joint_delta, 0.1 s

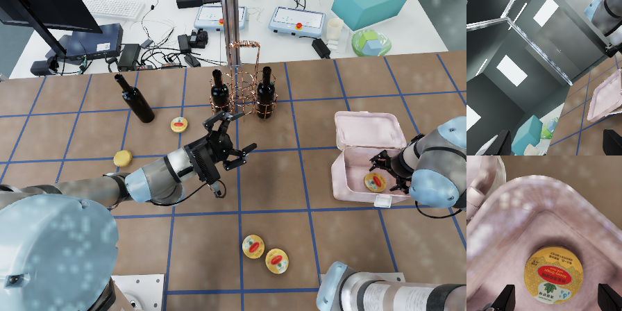R joints 55 -86 133 -137 -90 22, 405 -488 58, -1 0 -100, -83 -55 1, 82. L joints -97 -118 -127 65 34 44, 475 -40 305, 48 -88 0, -62 -34 -71, 88. Camera 183 -16 789, 41 4 -91, -2 -100 -5

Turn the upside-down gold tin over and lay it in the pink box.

R499471484543500499499
